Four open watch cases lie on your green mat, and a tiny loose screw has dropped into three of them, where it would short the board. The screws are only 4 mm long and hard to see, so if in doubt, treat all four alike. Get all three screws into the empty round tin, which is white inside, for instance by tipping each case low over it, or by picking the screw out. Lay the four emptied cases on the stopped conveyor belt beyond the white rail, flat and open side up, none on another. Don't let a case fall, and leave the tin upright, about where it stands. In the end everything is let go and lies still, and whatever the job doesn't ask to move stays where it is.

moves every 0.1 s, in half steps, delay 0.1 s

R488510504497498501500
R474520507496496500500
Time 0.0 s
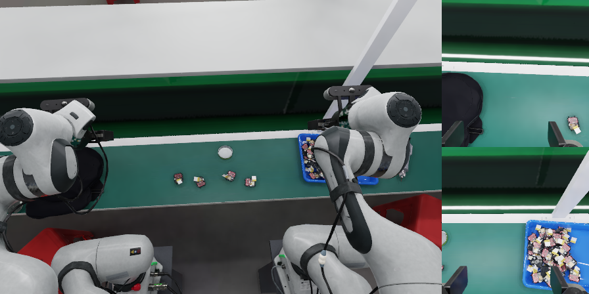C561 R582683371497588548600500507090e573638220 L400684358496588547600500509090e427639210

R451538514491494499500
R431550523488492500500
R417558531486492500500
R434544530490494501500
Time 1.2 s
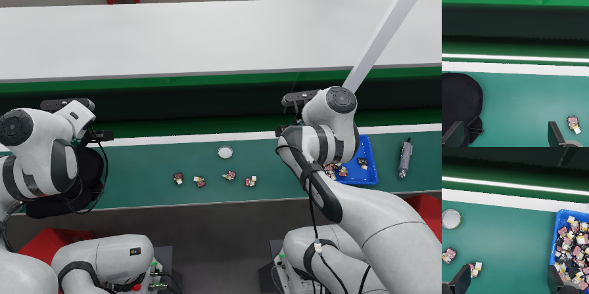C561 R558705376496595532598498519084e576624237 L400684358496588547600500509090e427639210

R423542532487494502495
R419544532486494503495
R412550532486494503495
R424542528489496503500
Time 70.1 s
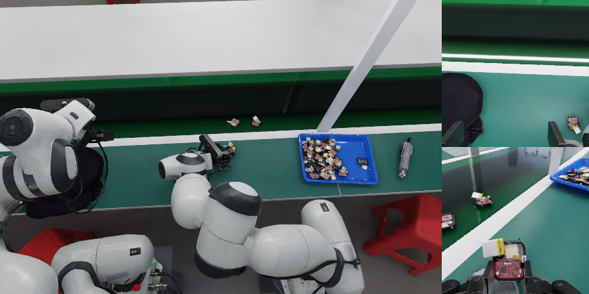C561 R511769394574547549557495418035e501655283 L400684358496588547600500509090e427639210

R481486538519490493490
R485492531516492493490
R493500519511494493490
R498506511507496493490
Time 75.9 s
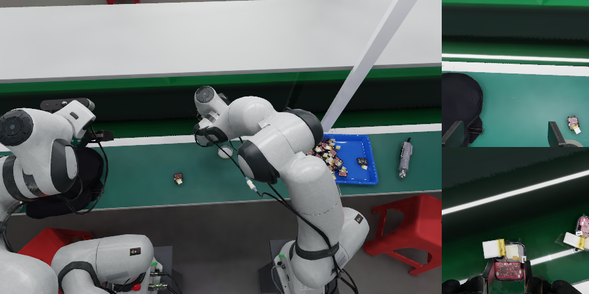C561 R488774433506595529598500479035e533644331 L400684358496588547600500509090e427639210

R502530501
R503516499
R502504497
R502504497
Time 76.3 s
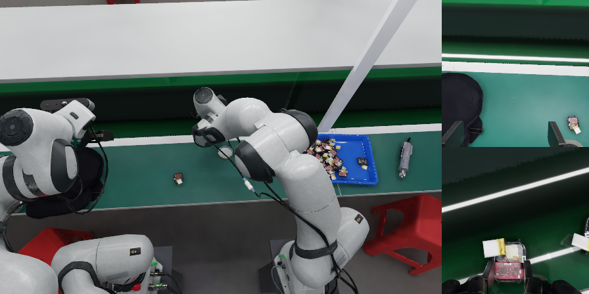C561 R488778434507596528598499479035e532646333 L400684358496588547600500509090e427639210

R502504497
R501500498
R500498500
R500496500500500500514
hold
R500496500500500500513
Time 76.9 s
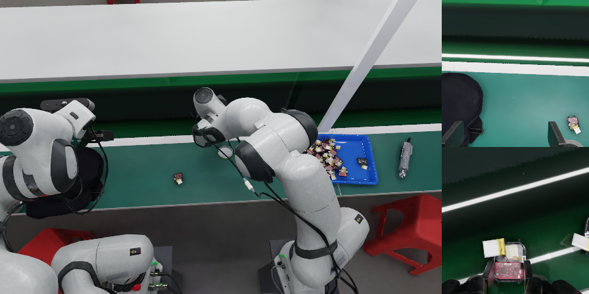C561 R488778434507596528598499479041e532647333 L400684358496588547600500509090e427639210

R500496500500500500507
R498488492513500498513
R499482483524500496513
R502462471540502492513
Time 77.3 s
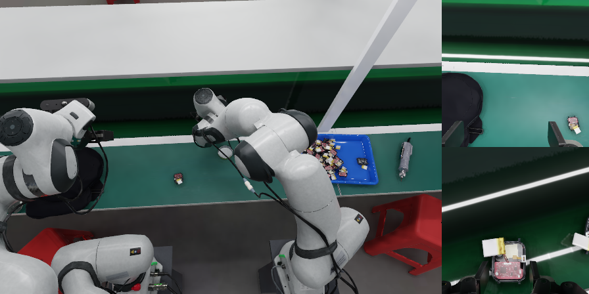C561 R488778434507595531598499480059e529646330 L400684358496588547600500509090e427639210

R507446450550502488500
R500424427550500491500
R495404410545496495500
R484418396529492499500
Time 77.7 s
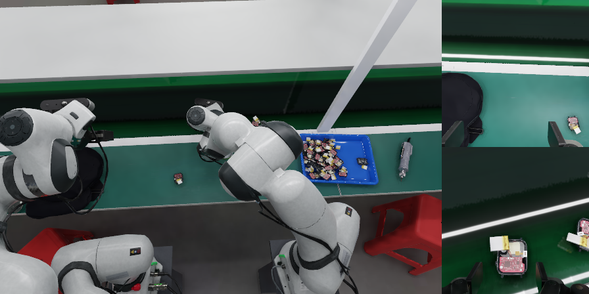C561 R486770430513583554598497481062e520645317 L400684358496588547600500509090e427639210

R481440390515490502500
R478462387504490505500
R481476390500488507500
R480480391500488507500
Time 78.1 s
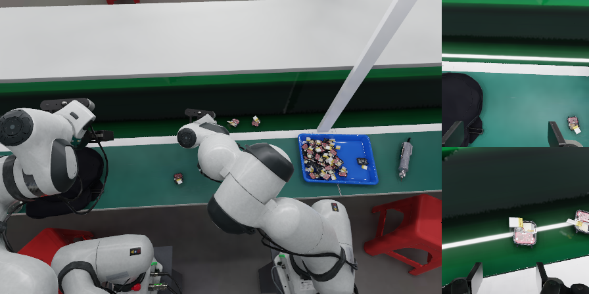C561 R479765417511578561599496487062e514642300 L400684358496588547600500509090e427639210

R480484389500486507500
R487484403497490508500
R486486402497490508500
R484486401496490507500
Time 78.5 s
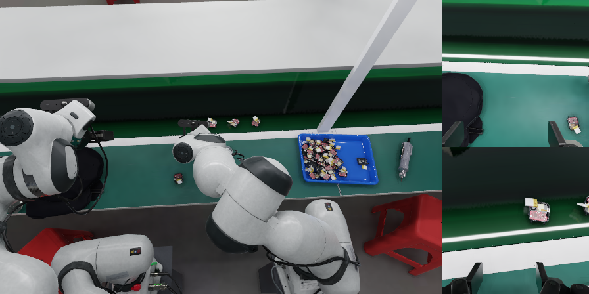C561 R472764406506577563600496494062e512640291 L400684358496588547600500509090e427639210

R479486393497488508500
R486486404496490507500
R487488400496490507500
R485488399495488508500
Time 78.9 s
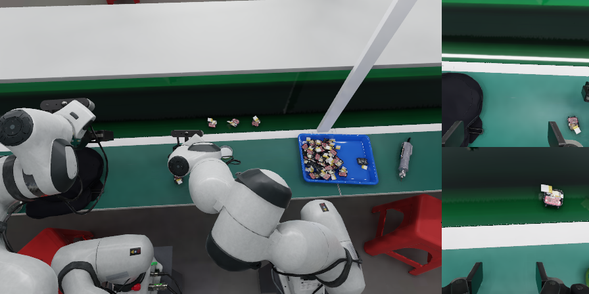C561 R466764395502576565600496501062e512640283 L400684358496588547600500509090e427639210

R482488392495488508500
R491488408495490508500
R491494405496490507500
R488498401494490506500
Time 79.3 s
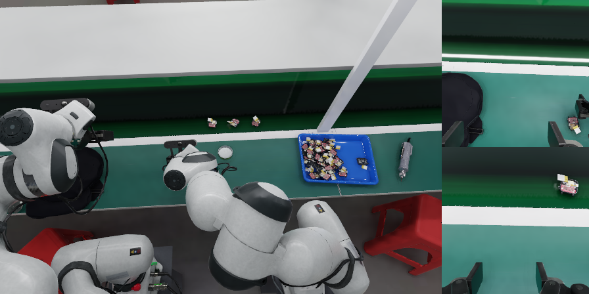C561 R460763384497576565600496508062e513639276 L400684358496588547600500509090e427639210

R485502399494488506500
R492502410494490506500e522484453
R497506421496492507500e519490455
R503510434496496507500
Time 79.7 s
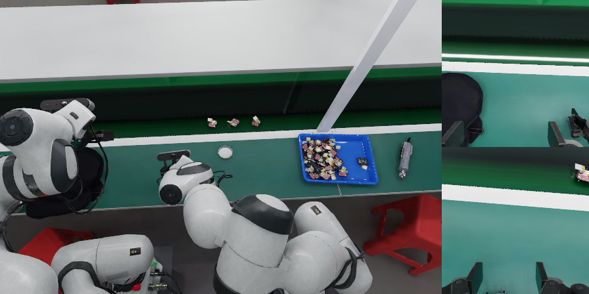C561 R454764372493576565599496516062e514639269 L400684358496588547600500509090e427639210

R506514445496498507500
R507514455496498507500
R508514460497498508500
R509516466499498506500
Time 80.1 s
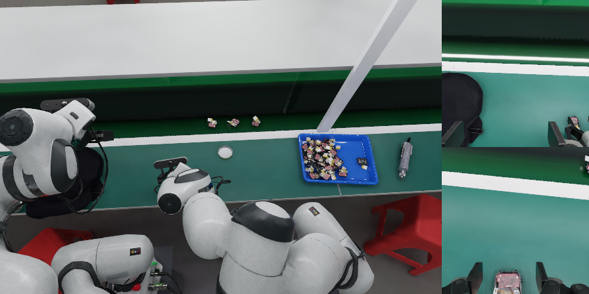C561 R452766367490576564598497519062e514639266 L400684358496588547600500509090e427639210

R513516468
R514512473
R515512476497502505500
R515514476497500505500
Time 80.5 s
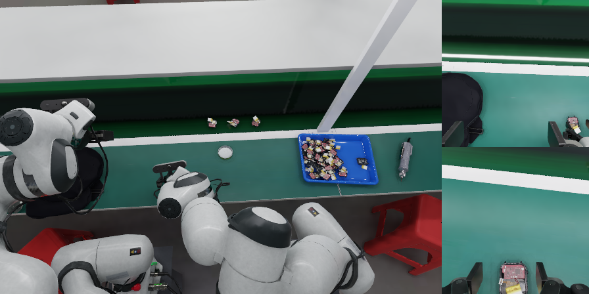C561 R451767364489576564598497520062e513641264 L400684358496588547600500509090e427639210

R512516477496500507500
R513514480497502505500
R516512482497502505500
R517508484497504505500
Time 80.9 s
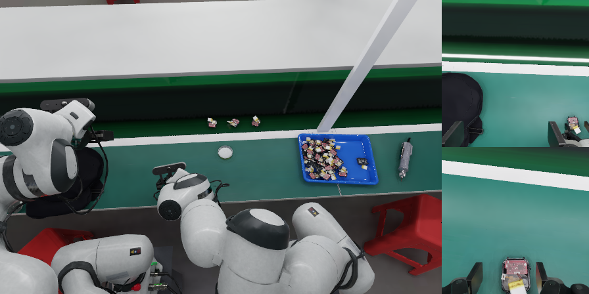C561 R450769363489576564598496521062e513642263 L400684358496588547600500509090e427639210

R516504486499504506500
R516504486497504508500
R516504486499504506500
R516502489
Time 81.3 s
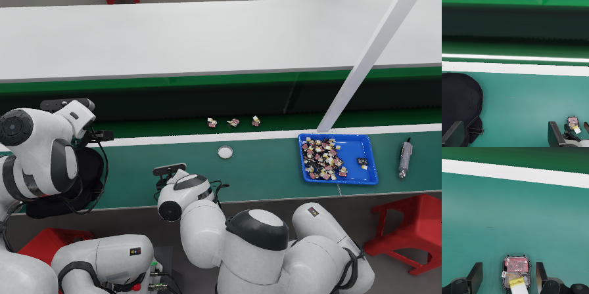C561 R451769362488576563598498520062e513642263 L400684358496588547600500509090e427639210

R516500493
R509496496
R504496500
hold
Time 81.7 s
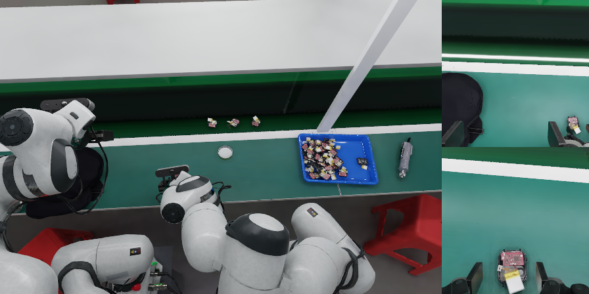C561 R452770361488576564598499519062e513642261 L400684358496588547600500509090e427639210

hold
hold
hold
hold
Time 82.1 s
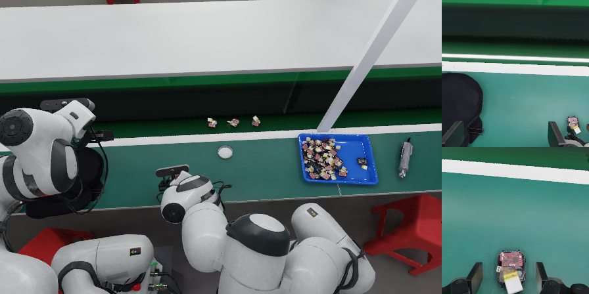C561 R453769361488576564598499519062e513642262 L400684358496588547600500509090e427639210

R496512510497498501500
R497522517
R495528523
R495532527500498500500
R489528521
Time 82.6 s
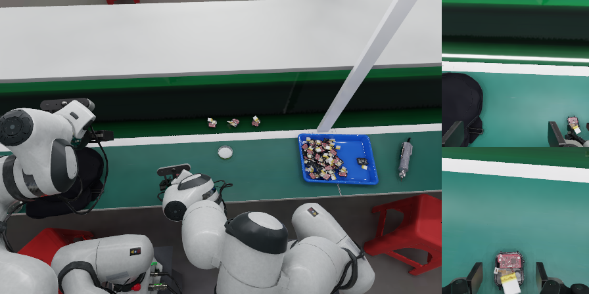C561 R454771363487577563598500520062e512643263 L400684358496588547600500509090e427639210

R486524519
R482522517
R482522517501496498500
R481524519
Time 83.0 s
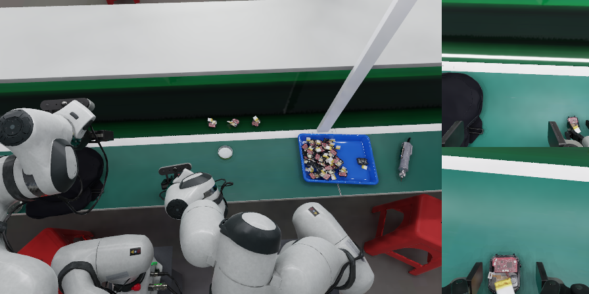C561 R454774365487577563598499521062e509646263 L400684358496588547600500509090e427639210

R482524522
R484518518
R484514514
R485510509
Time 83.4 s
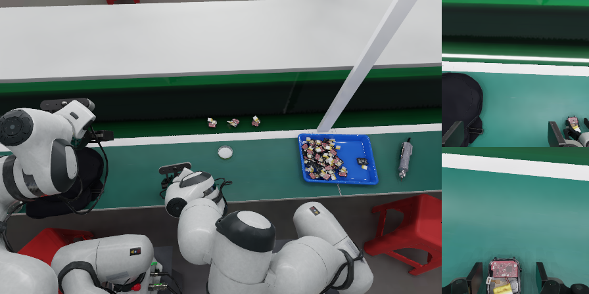C561 R453776367487577563598499521062e508648264 L400684358496588547600500509090e427639210

R484508507
R485508505
R487508506
R489506507
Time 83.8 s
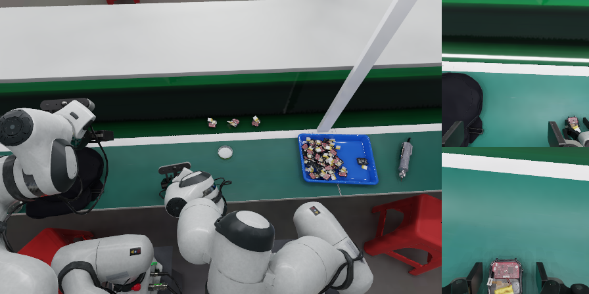C561 R452776366487577563598499521062e507649265 L400684358496588547600500509090e427639210

R493504507
R497502505
hold
hold
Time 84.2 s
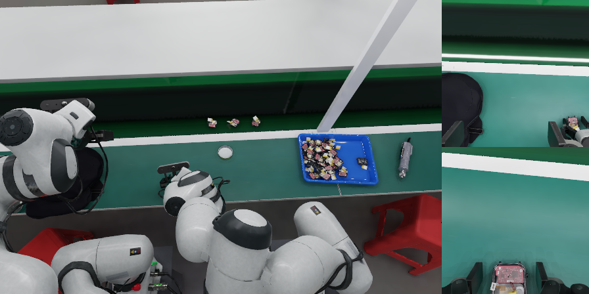C561 R451777368487577563598499522062e506649266 L400684358496588547600500509090e427639210

hold
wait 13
R501498498499500502495
R501498498499500502495
R501498498499500502489
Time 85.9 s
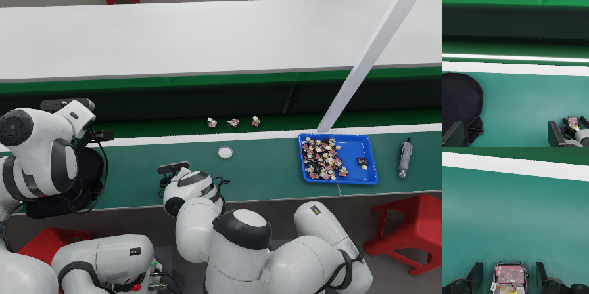C561 R451777368487577563598499522057e506650266 L400684358496588547600500509090e427639210

R501498498499500502494
R501498498499500502488
R501500498500500500494
R503500499500500500490
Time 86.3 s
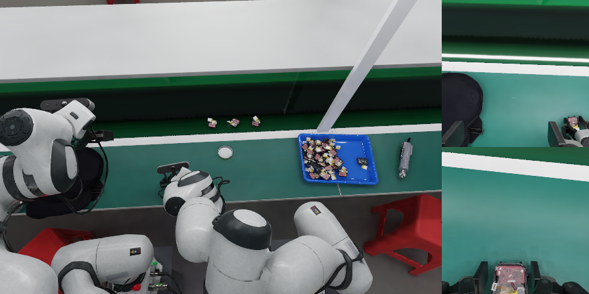C561 R451777368486577563597499522045e506650266 L400684358496588547600500509090e427639210

hold
R503502499500502500493
hold
R503502499500502500493
